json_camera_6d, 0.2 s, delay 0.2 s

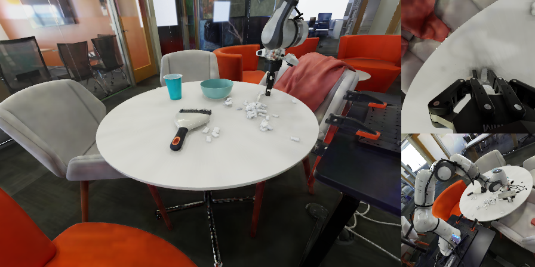R 349 -212 919, 6 84 54, -30 53 -79, 28. Camera 347, -6 -84 -54
{"arm": {"position": [0.349, -0.212, 0.919], "rotation": [0.952, 0.115, -0.283, -0.300, 0.528, -0.795], "gripper": 0.028}}

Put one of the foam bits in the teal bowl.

{"arm": {"position": [0.348, -0.213, 0.920], "rotation": [0.952, 0.117, -0.283, -0.301, 0.528, -0.794], "gripper": 0.000}}
